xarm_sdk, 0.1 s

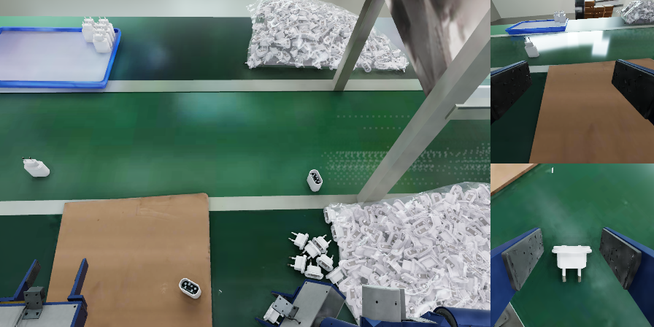R 312 -26 33, 31 43 -84, 80 -60 -1, 59. L 389 408 139, 93 2 -37, 1 -100 -4, 86. Camera 200 57 842, 52 -4 -85, -4 -100 3
right.set_servo_cartesian([312.0, -26.4, 33.3, -179.3, -32.4, 52.8])
right.set_gripper_position(586)
left.set_servo_cartesian([389.5, 407.6, 139.3, -173.3, -68.4, -5.8])
left.set_gripper_position(850)

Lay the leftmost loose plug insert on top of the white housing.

right.set_servo_cartesian([312.3, -26.6, 26.2, -179.3, -32.1, 52.7])
right.set_gripper_position(582)
left.set_servo_cartesian([389.5, 407.6, 139.3, -173.4, -68.4, -5.7])
